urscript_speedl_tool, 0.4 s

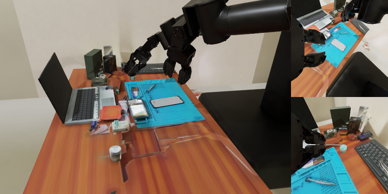R -94 474 1140, -56 80 22, 76 60 -26, 3. L 113 355 801, -5 89 45, 78 31 -54, 32. Camera 555, 0 48 88, 100 1 0

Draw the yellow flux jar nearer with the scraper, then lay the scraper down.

speedl(in_tool([0.032, 0.053, -0.033, -0.08, 0.06, 0.04]), a=5) # right
rq_move(255) # right
speedl(in_tool([0.000, 0.000, 0.000, 0.00, 0.00, 0.00]), a=5) # left
rq_move(155) # left
